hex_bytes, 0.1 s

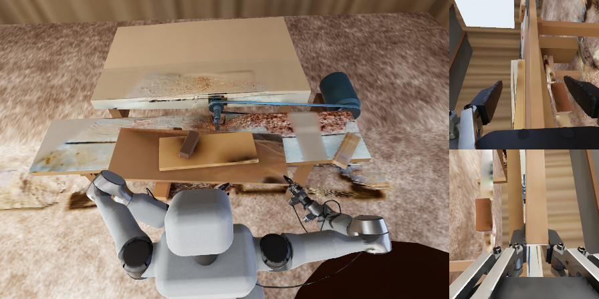R 315 1167 631, -57 -4 82, 7 -100 -1, 20. L 17 1134 554, 74 9 67, 1 99 -15, 80. Camera 1177, 0 82 57, 100 0 0

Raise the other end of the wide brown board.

800800800800800800FFF81680B81F82080A83D366
